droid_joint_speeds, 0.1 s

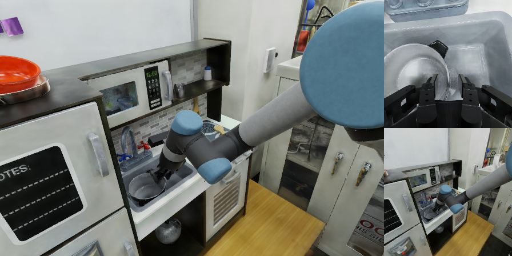R joints -181 -47 95 -164 -86 3, 751 138 -10, 44 7 -90, -4 -99 -9, 32. Camera 239 448 523, 65 -57 -50, -68 -73 -4

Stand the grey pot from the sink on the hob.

[0.00, -0.01, 0.01, 0.01, 0.00, 0.00, 1.00]
